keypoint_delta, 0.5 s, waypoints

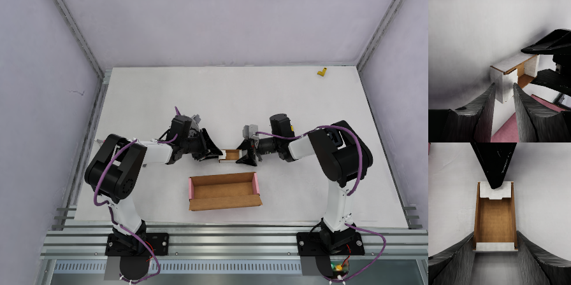R 53 928 477, -95 31 1, 1 0 100, 45. L -23 918 483, 70 61 37, 65 -76 0, 21. Camera 946, -3 87 50, 100 4 0

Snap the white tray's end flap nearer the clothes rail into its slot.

R500500500500500506500500493 L510490498489520498475519497
